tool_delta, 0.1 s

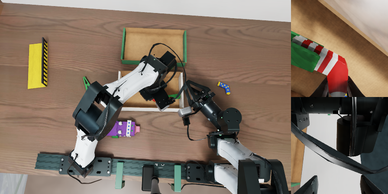R 160 719 279, -64 -5 76, 1 -100 -6, 45. L 35 859 291, 2 100 -4, -80 -1 -60, 18. Camera 925, 1 95 31, 100 -1 0

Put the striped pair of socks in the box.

R499498499501501502501 L500504529496502501482
